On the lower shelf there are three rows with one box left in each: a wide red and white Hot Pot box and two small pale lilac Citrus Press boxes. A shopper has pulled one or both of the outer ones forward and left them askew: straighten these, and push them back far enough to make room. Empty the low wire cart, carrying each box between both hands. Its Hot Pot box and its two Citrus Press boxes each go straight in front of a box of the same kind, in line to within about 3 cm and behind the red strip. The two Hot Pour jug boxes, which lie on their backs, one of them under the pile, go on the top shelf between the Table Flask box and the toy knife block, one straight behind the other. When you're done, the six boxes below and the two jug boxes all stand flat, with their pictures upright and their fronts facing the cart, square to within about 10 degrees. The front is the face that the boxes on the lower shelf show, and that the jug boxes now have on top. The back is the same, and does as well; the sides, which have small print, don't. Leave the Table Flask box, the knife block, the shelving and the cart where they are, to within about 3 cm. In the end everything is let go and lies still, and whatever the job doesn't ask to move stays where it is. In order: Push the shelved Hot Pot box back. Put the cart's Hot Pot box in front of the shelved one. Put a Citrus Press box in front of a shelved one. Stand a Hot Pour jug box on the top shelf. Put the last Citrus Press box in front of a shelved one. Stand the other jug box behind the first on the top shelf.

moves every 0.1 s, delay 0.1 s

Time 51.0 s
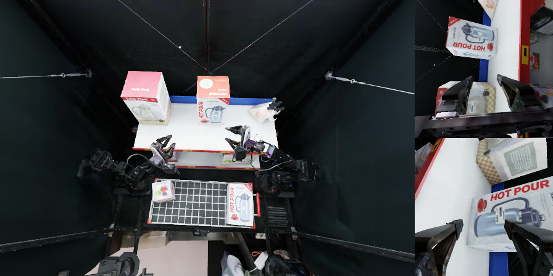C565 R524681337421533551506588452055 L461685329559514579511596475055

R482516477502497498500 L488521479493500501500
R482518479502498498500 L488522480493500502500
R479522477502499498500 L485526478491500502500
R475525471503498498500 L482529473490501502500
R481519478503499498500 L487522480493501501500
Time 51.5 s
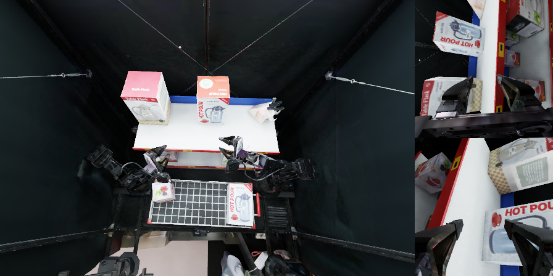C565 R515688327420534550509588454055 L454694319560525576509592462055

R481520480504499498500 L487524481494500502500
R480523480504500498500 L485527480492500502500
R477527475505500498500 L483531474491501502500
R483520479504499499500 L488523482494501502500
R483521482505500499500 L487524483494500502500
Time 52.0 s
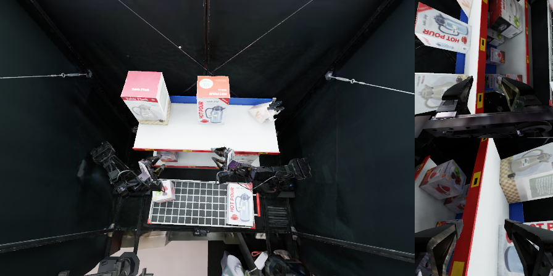C565 R508696319421534551511590457055 L448703311561535571507587451055

R482523483505501499500 L484528481493500502500
R478529479506501499500 L481532476492501503500
R485521482505500499500 L487525483495501503500
R485522484505500499500 L486525485495500503500
R483525484505500500500 L483529483494499503500
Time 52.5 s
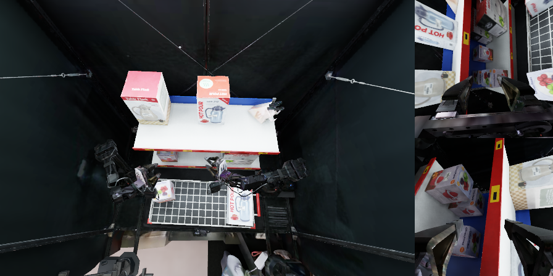C565 R499707312423532555511592461055 L440714303560546566505580440055

R480531481506501500500 L480532479494500504500
R485522484505500500500 L486524485497500503500
R486523485506499500500 L486524487497500503500
R485525486506500500500 L483528486497499503500
R482531483507500500500 L480532482496499503500
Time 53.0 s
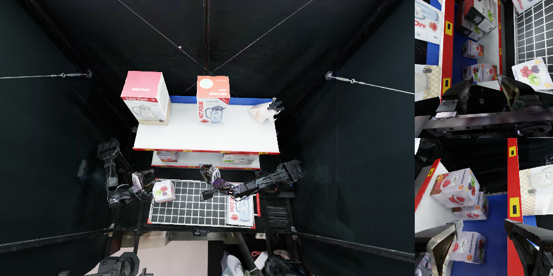C565 R491719307424529558510594467055 L433724296558554561502574433055

R488522486506499500500 L485524487498499503500
R488522487506499501500 L486524488499499503500
R486525487506500501500 L484528488499499502500
R483531483506500501500 L481531485498499502500
R489522486505499501500 L486524489
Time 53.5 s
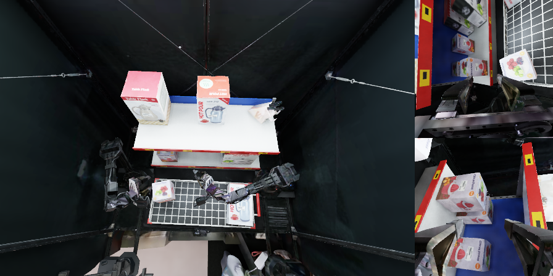C565 R485731302424526560510595472055 L426734290557559557501569428055

R490522487505499501500 L487524491500499502500
R488525487506499501500 L486528490500498502500
R485531485507499501500 L483532487499499502500
R490521487505499501500 L488525491
R491520487505498502500 L488525492500499501500
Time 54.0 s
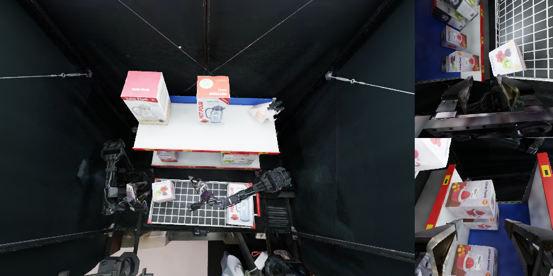C565 R478745297424522562510597478055 L420744285555563555500566425055

R489524487505498503500 L487530492500497500500
R487530485506498502500 L485534490500498501500
R491520488505498501500 L489525494
R491519487505498502500 L490526495500498500500
R489520486505498504500 L489531496499496499500
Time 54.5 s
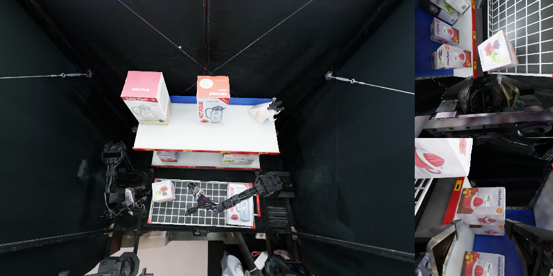C565 R473759294424518562510598484055 L415756280553565554502563422055

R487525484505498504500 L487536494499496499500
R490515487504498504500 L490526497
R490514487504497504500 L492527499500497500500
R488517486504497505500 L493532499499496499500
R488523486504497505500 L492536498499495498500
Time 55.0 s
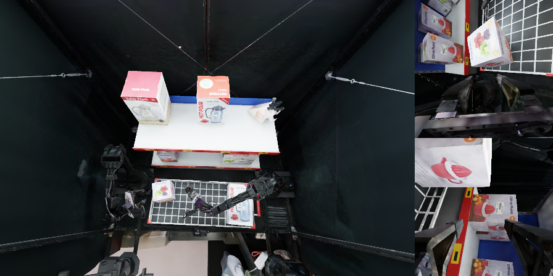C565 R468773290423514562509599489055 L411768277551567554507559420055

R491514487504497505500 L494527500500496499500
R492509487504496504500 L496524501500497499500
R493506488503496505500 L497522503500497498500
R494505488502497505500 L498521503501497498500
R495502489502497504500 L498518503501497499500
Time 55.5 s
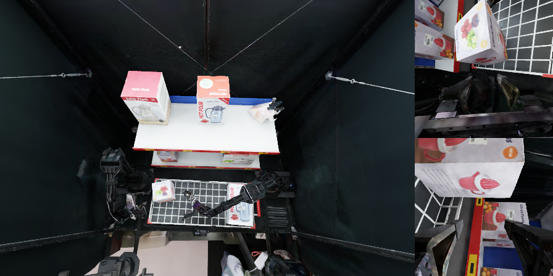C565 R464783288421510560507600493055 L409777275550568554511556418055

R495499489502497504500 L499515504501497499500
R496497491501497504500 L499513505501497499500
R497495492501498504500 L499512505501497499500
R497494492501498504500 L499511506
R497494492501498504500 L499510506
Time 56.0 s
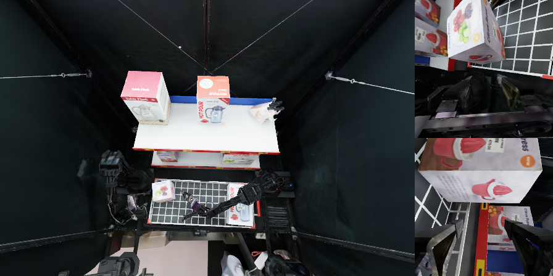C565 R463787287420508559506600495055 L409781275550568553513555417055

R497495491501497504500 L499510506502498499500
R498492492501498504500 L499508505
R499489493501498504500 L499505506
R500488493500498503500 L499504506
R500487494500498503500 L500503506
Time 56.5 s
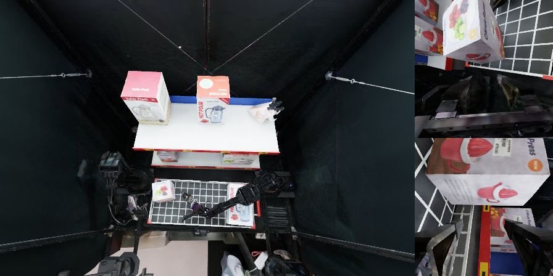C565 R462789286419507559505600496055 L409783275550568554514555417055

R500487494500499503500 L500503507
R500487494500499503500 L500503507
R500488494500499503500 L499502505
R501489496 L499501503
R500491499
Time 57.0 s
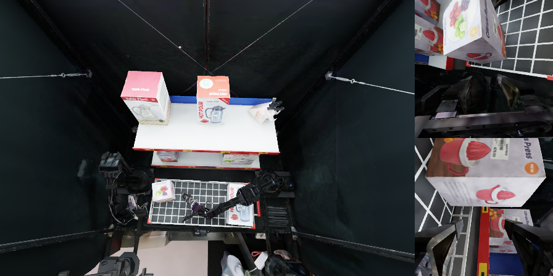C565 R462788284418505558504600496055 L409784276549567555515556418055

R500491500
R500493501
R500495500
R500498500
hold
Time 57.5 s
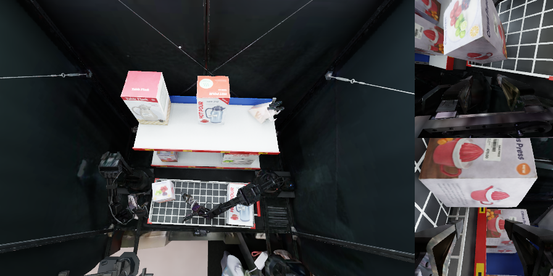C565 R462786284418505558503600496055 L409784276549567555515556419055

hold
R488500501 L511500502
R477501502 L521501504
R471505503 L528502508
R470514508501501497500 L530502509
R474514508501501497500 L525502508
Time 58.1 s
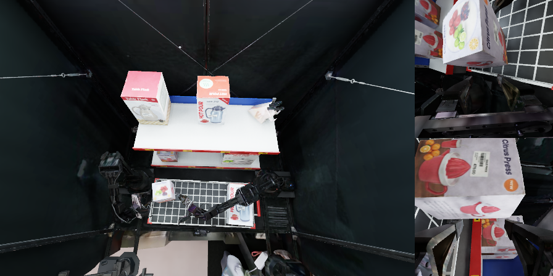C565 R452782283418503557500600495055 L417785278550567556515557419055

R479514505 L521502507499500499500
R485512499501499498500 L518499506499500498500
R489511495502497498500 L517496504500500497500
R492508494502497499500 L514495504500500496500
R492504495502496499500 L515493504500500496500
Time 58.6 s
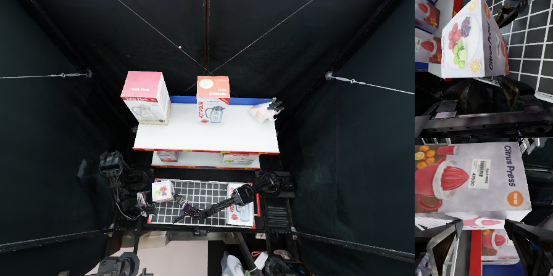C565 R449782283418503557500600495055 L421785280550567555514556419055

R493494495502493499500 L514482503500500496500
R494485495502490499500 L514471503500499495500
R494486496502492499500 L515474502500499495500
R495494494501494499500 L515482501499499494500
R496500493501495499500 L516488500499499494500
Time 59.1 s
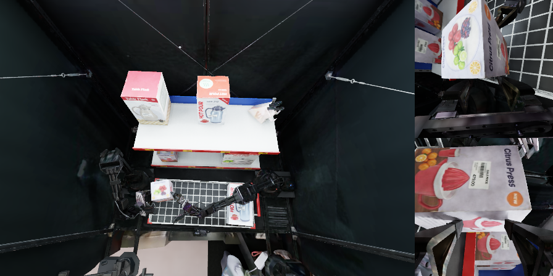C565 R448778284416503553500600495055 L420781280550567555514557419055

R496502494501495498500 L516489500500500495500
R495502494501496499500 L516489500500500495500
R495502493501496499500 L516490501500499494500
R496502494501496499500 L516490501500499494500
R495502495501496499500 L516490500499499494500
R495503495502496499500 L516490500499499494500
R496503494501496499500 L516490500499500495500
R504493494502496499500 L524479500499500494500
R513484494502496499500 L531469500499501494500
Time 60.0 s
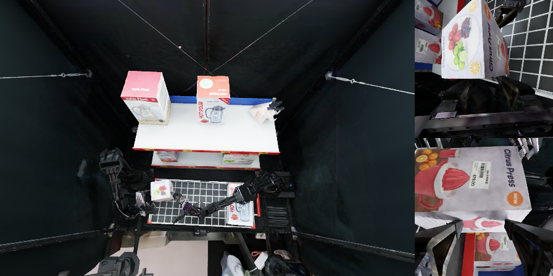C565 R449777283415503552500600496055 L421780280549567555513557419055

R523475499501498498500 L542459504499501493500
R530473504 L548455509499502493500
R530477510 L549458516499502493500
R528482515502500499500 L547461519499502492500
R524488515 L543465519499501493500
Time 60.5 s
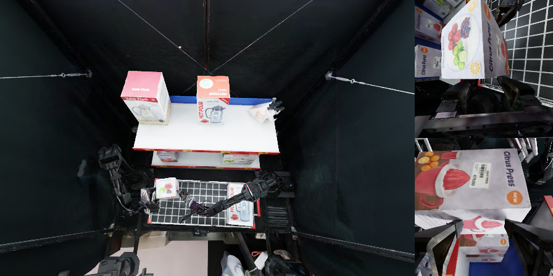C565 R463764286415503553501600496055 L435766285552567553509557419055

R523490517502500498500 L542468522499501493500
R523491520 L543468525499501493500
R522494521502501498500 L541470525499501492500
R521495524502501498500 L540471528499501492500
R521496525502501498500 L541471529499502493500
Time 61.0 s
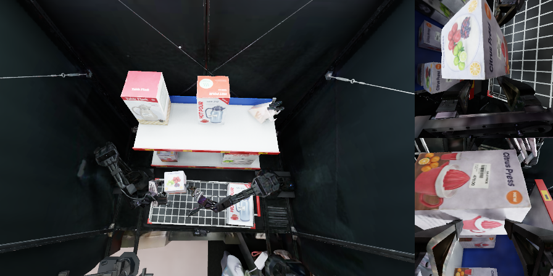C565 R475757295417503555501600496055 L447759295553567551506557418055

R519499525502501497500 L540471529499501493500
R518500527502502497500 L539473530499501493500
R519501528502502497500 L540474531500502492500
R517503528502502497500 L539474530500503492500
R516506528502502497500 L538476531500503493500
